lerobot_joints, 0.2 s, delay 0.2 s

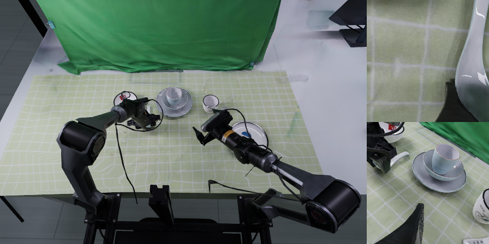R joints 34 73 -28 -3 -18 -16, 293 -93 170, 73 50 -46, 64 -73 23, 98. L joints -22 107 -60 -3 34 -27, 347 149 22, 19 -14 -97, 15 -98 17, 38. Camera -108 4 880, 48 -1 -87, 1 -100 3
{"right_j1.pos": 33.8, "right_j2.pos": 73.1, "right_j3.pos": -28.1, "right_j4.pos": -3.2, "right_j5.pos": -17.9, "right_j6.pos": -16.1, "right_grip.pos": 99, "left_j1.pos": -22.1, "left_j2.pos": 106.7, "left_j3.pos": -60.2, "left_j4.pos": -3.3, "left_j5.pos": 34.3, "left_j6.pos": -27.5, "left_grip.pos": 38}

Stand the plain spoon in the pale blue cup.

{"right_j1.pos": 33.8, "right_j2.pos": 73.1, "right_j3.pos": -28.1, "right_j4.pos": -3.2, "right_j5.pos": -17.9, "right_j6.pos": -16.1, "right_grip.pos": 100, "left_j1.pos": -21.6, "left_j2.pos": 103.6, "left_j3.pos": -67.1, "left_j4.pos": -6.5, "left_j5.pos": 43.2, "left_j6.pos": -32.9, "left_grip.pos": 0}
